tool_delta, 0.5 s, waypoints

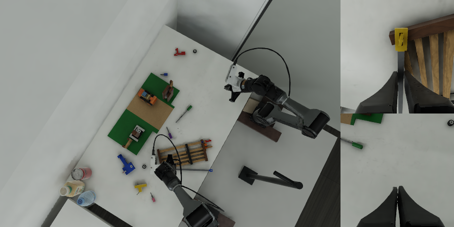R 276 1280 338, -43 88 18, 38 -1 93, 0. L 14 1409 -46, 18 98 -1, 3 0 100, 8. Camera 1440, 0 99 17, 100 0 0

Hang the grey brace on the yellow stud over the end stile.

R500500500 L497500497500496495498
